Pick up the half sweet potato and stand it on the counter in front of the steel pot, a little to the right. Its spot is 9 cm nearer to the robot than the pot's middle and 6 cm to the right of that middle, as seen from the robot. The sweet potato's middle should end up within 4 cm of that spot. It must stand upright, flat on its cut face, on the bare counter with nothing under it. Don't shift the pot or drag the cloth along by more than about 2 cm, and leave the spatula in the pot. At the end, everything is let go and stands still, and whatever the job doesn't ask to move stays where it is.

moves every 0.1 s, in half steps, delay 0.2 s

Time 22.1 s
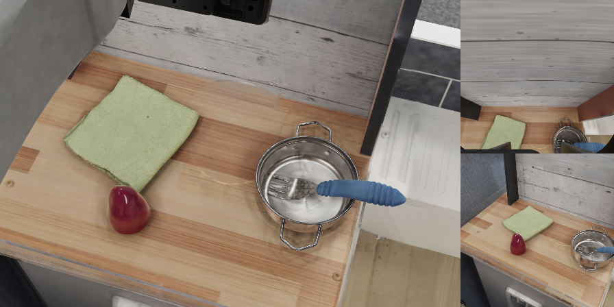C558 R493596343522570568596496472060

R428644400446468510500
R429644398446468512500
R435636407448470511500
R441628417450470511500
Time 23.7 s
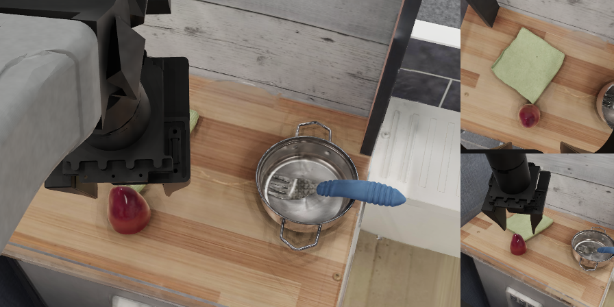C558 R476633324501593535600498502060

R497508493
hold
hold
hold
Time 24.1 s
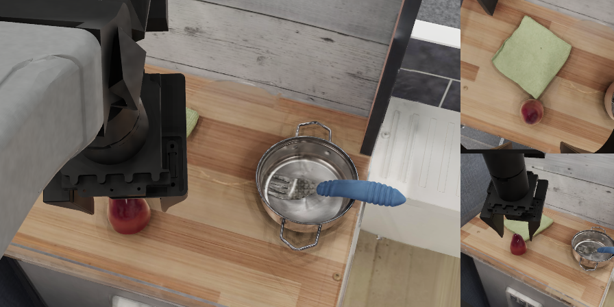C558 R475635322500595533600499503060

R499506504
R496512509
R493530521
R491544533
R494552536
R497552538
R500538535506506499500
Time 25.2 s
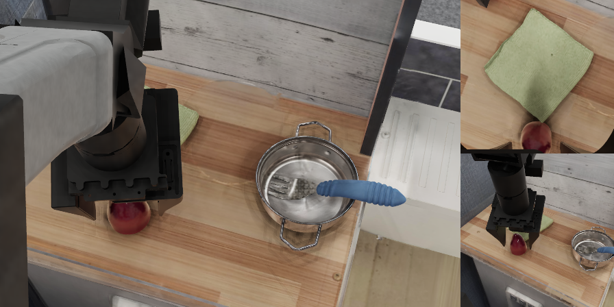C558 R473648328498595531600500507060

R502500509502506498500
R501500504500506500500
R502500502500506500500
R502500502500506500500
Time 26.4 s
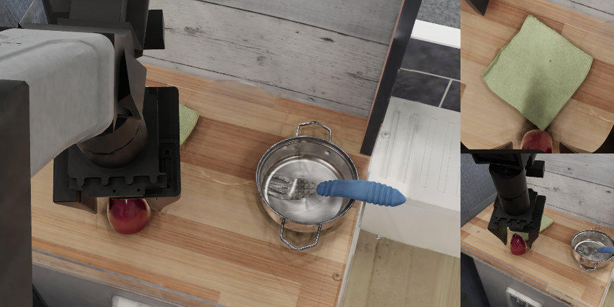C558 R473649329498595532600500504052

R504498501500500498493
R504498501500500498493
R504498501500500498493
R504498501500500498493
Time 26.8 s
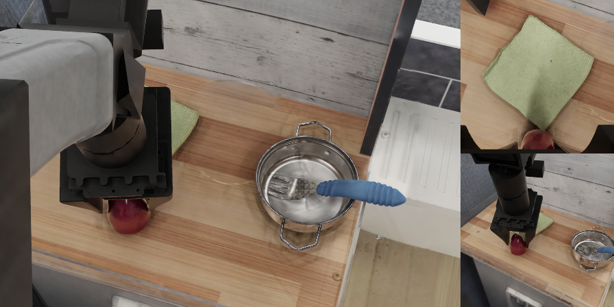C558 R473649329498595532600500504040

R502498502500500500493
R502498502502500500495
R502498502502500500493
R502498502502500500495
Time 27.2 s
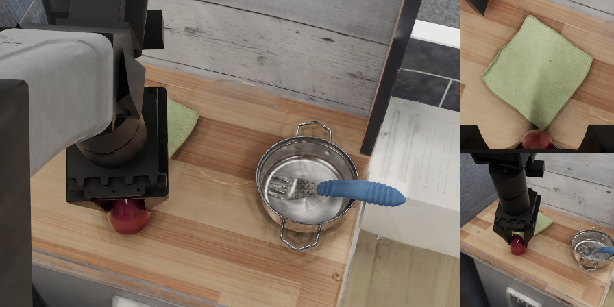C558 R473649329499595532600500504035

R502498502500500500495
R502486500500494500507
R502476498502490500500
R523446479500472500500
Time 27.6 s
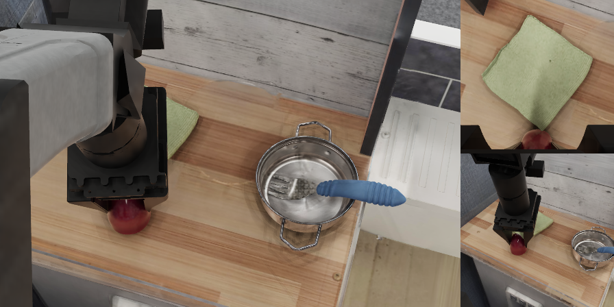C558 R473649329499595532600500504034

R543418454500456500500
R574416425500442502500
R587432405497432503500
R592468392490422506500
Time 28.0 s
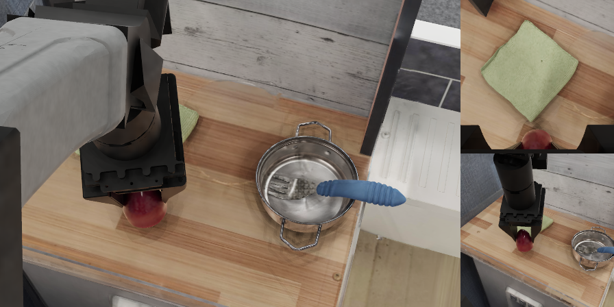C558 R482640327498593536599496515034

R590490391488414508500
R585500415492412510500
R583506441495412511500
R561510473499420512500
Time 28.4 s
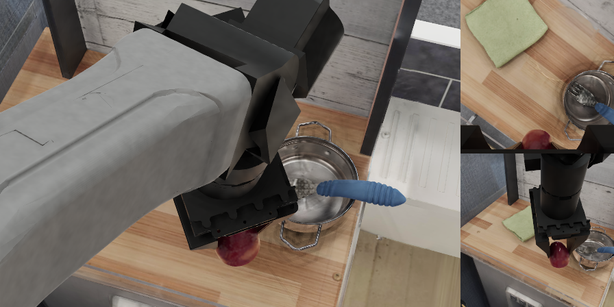C558 R503636311491595529592496540034

R546510494504432511500
R518504504506450510500
R499500506506466510500
R485496503504478511500
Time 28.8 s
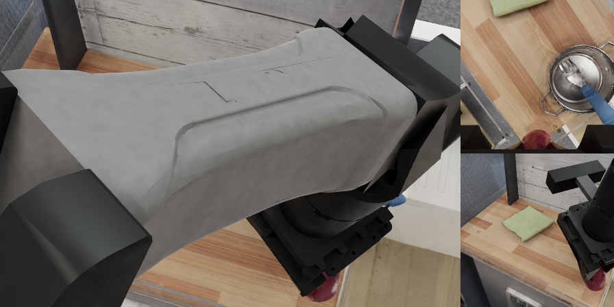C558 R516638308481596523575499566034

R484496500502488511500
R482496498502494511500
R482496498502496511500
R482496498502496511500
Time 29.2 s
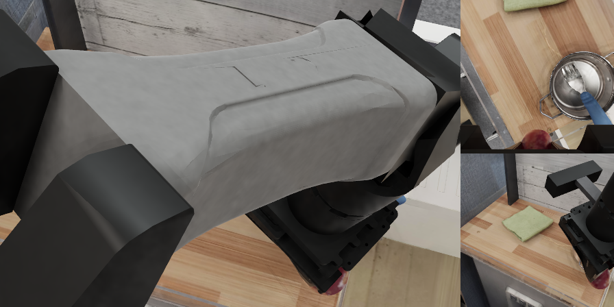C558 R517638309480595522570498572034

R482496498502496511500
R486496499502498511500
R490498500501500506500
R494500499
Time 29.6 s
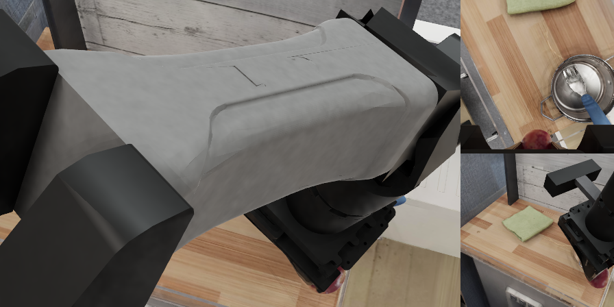C558 R515638309477595523569499573034

hold
hold
hold
hold
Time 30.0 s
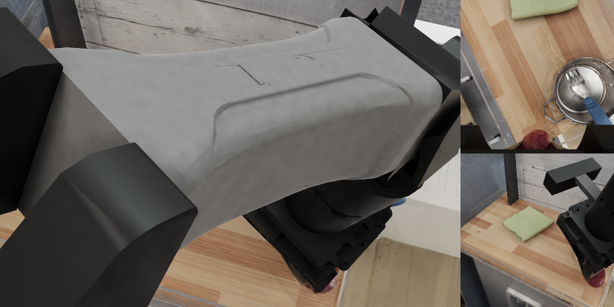C558 R515638309475594523569501573034

R500506498
R498512498
R497530493
R494546488
R496558489
R501560494
R510550502505500495500
R513540507506500493500
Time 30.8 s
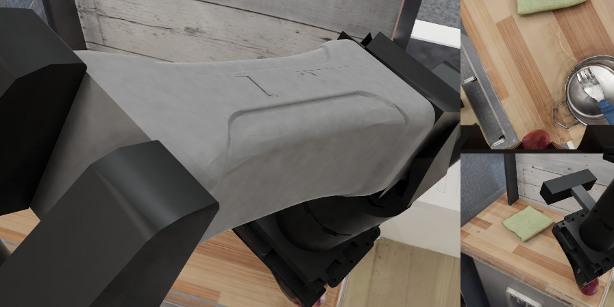C558 R512644306472594520569505572034

R515528507506500493500
R513522507505500495500
R509516506503500495500
R505516503
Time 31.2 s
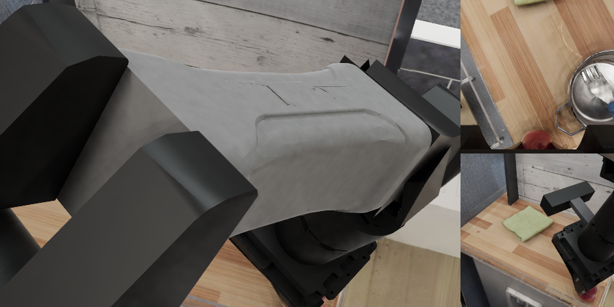C558 R513647306473594521569503572034

R503514503
R502514500
R500510500
R502506500
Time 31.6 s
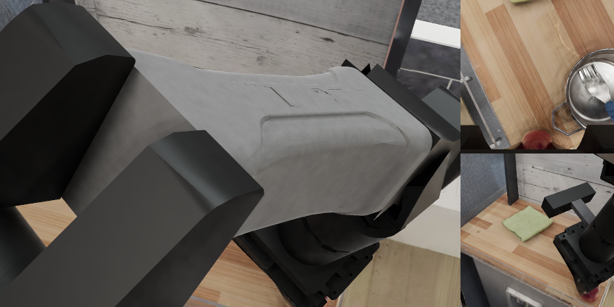C558 R514648307474594522569502572034

R502504502
R502504500
R502504500
R504504501
R502502500
hold
R504502501
R504502501
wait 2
R505500503
R507498504
R507500504
R507502504
R507502504
R507502504
R507502504
R507502504
R507502504
R507502504
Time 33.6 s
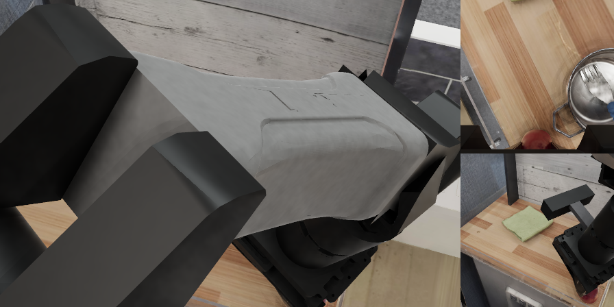C558 R514649307474594522569502572034

R507502504
R507502504
R507502504
R507502504
R507502504
R507502504
R507502504
R507502504500500500514
R507502504500500500513
R505500503500500500507
R502490500
R498488498
R498488498
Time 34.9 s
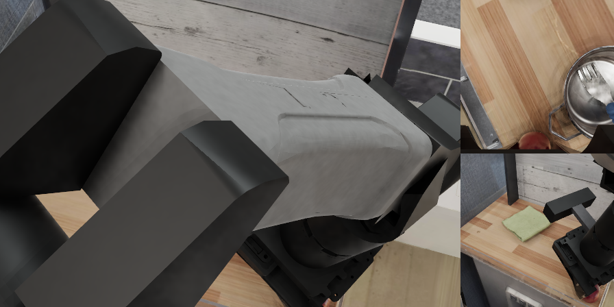C558 R515650308475594523569501572046

R498488498
R498490498
R498484498
R497482495
R495462495
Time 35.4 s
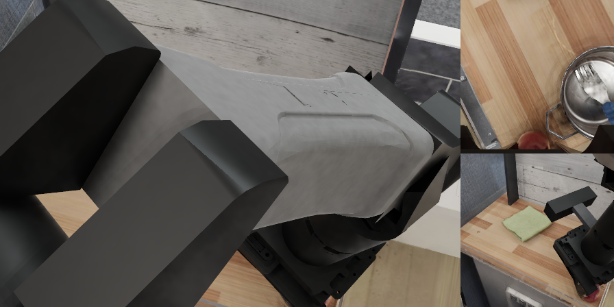C558 R515650308475594523569501572046

R495442495
R495420495
R492412492
R486418489
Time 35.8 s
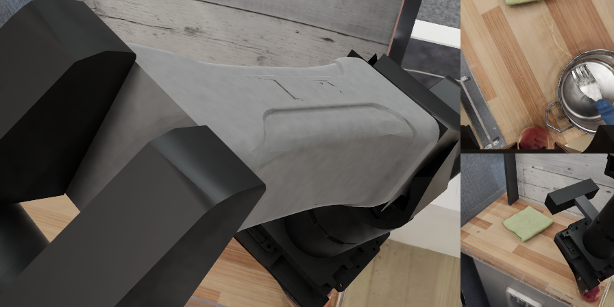C558 R516643309476594524569499572046

R479430483495498505500
R477452483494500507500
R479470483495500505500
R483484486495500505500
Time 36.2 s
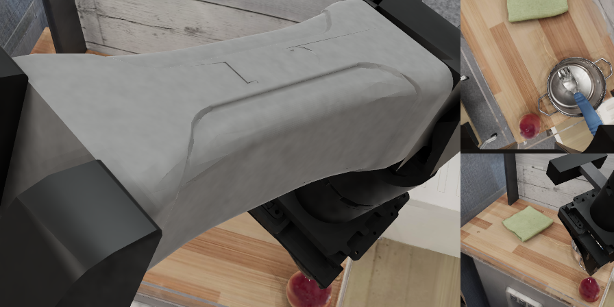C558 R516631309477594525569498572046

R488490489
R493492494
R495494497
R497494497
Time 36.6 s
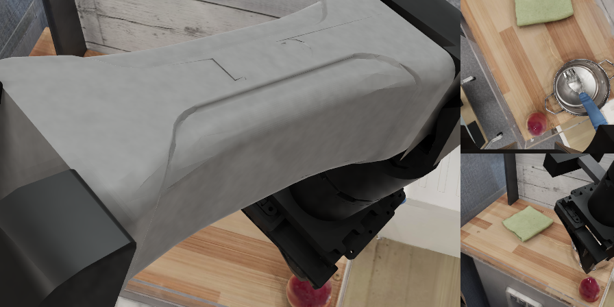C558 R515630308475594523569501572046

R497494497
R497494497
R498494500
R500496500
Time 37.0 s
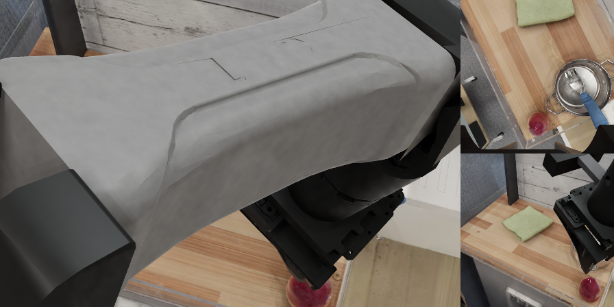C558 R514630307474594523569501572046

hold
hold
hold
hold
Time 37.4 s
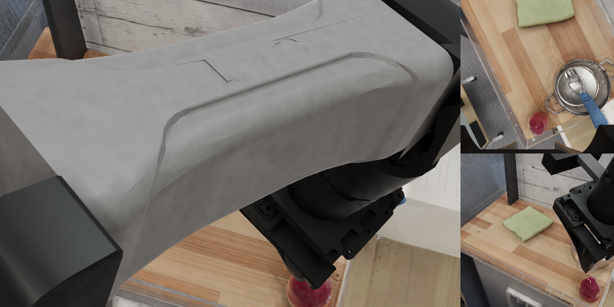C558 R514629307475594523569501572046

hold
hold
hold
hold
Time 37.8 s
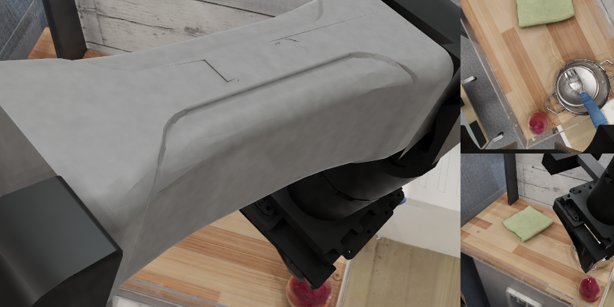C558 R514629307475594523569501572046

hold
hold
hold
hold
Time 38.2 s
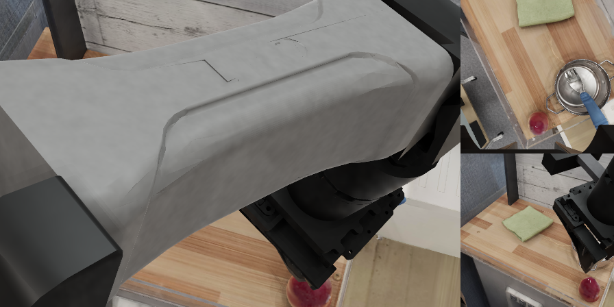C558 R514629307475594523569501572046

hold
hold
hold
hold
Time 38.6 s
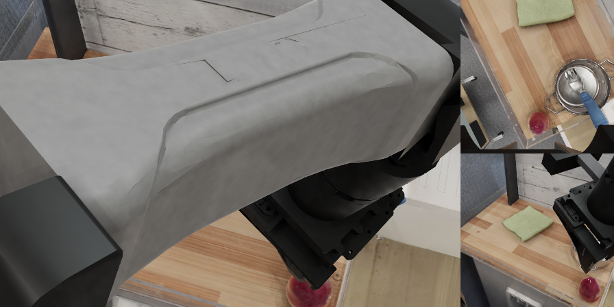C558 R514629307475594523569501572046

done
